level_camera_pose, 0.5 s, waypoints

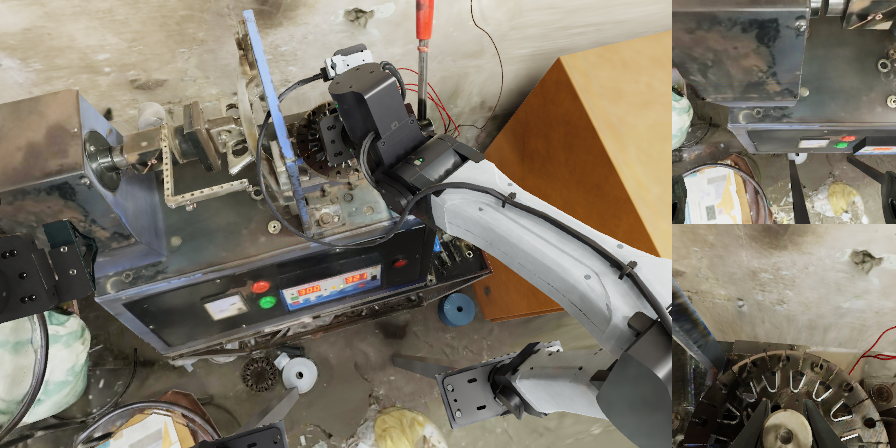R 8 529 331, -29 61 73, 93 0 37, 16. L -296 399 82, -13 88 45, 96 1 27, 98. Camera 1015, 0 96 29, 100 0 0
R502632333471561573593500537016 L426600271487588545596501527098

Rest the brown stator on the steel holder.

R504633332473561574593498536000
